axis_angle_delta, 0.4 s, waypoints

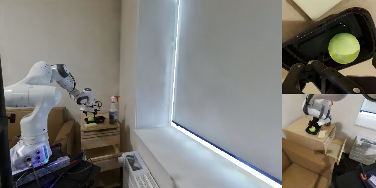R 703 357 78, 34 27 -90, -48 88 8, 84. Camera -369 -813 534, 88 46 -13, 46 -88 3

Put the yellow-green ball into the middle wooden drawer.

position: 2.2 2.1 -5.5; rotation: -0.73 -0.49 -0.47 0.8; gripper: 8.4
